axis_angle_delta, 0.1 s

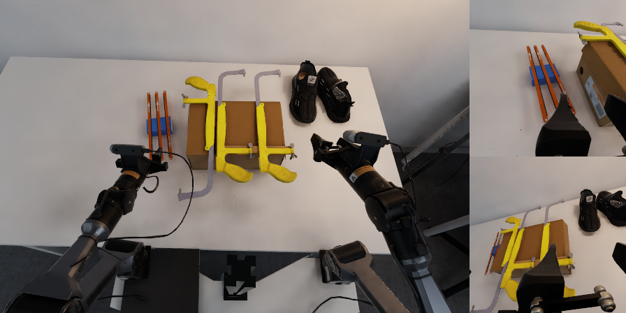R 242 -220 320, 87 23 -43, 8 -94 -34, 71. L 284 259 165, 88 -10 -47, -8 -99 6, 47. Camera -105 16 886, 46 -1 -89, 2 -100 2

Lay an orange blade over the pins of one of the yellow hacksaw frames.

right position: 4.1 1.3 0.6; rotation: 0.20 0.81 -0.55 8.1; gripper: 6.1
left position: 3.3 1.0 -0.5; rotation: -0.26 -0.04 0.96 5.7; gripper: 3.6
